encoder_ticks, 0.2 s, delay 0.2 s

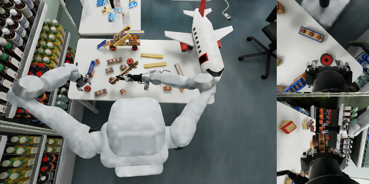R joints 15 52 -85 89 -29 15 29, 469 108 122, 16 97 -16, -1 17 99, 31. L joints -68 -50 142 -96 -8 -22 34, 437 368 34, 0 0 -100, -63 78 0, 67. Camera -27 -25 1216, 32 -1 -95, -6 -100 -1
2218,2642,1076,3061,1722,2217,2373,31,1276,1484,3664,957,1961,1803,2435,67

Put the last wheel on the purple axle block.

2218,2641,1076,3061,1722,2217,2373,0,1305,1483,3658,967,1972,1812,2419,67
